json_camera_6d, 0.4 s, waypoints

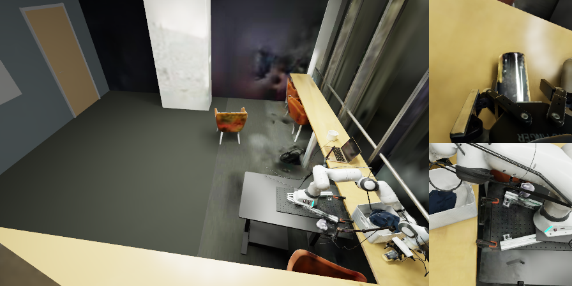R 1415 899 1622, -33 77 55, -25 -63 73, 85. Camera 1734, 0 -78 -63
{"arm": {"position": [1.415, 0.899, 1.622], "rotation": [-0.910, -0.106, -0.402, -0.249, -0.633, 0.733], "gripper": 0.085}}

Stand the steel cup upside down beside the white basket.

{"arm": {"position": [1.411, 0.909, 1.615], "rotation": [-0.821, -0.294, -0.490, -0.233, -0.611, 0.757], "gripper": 0.085}}
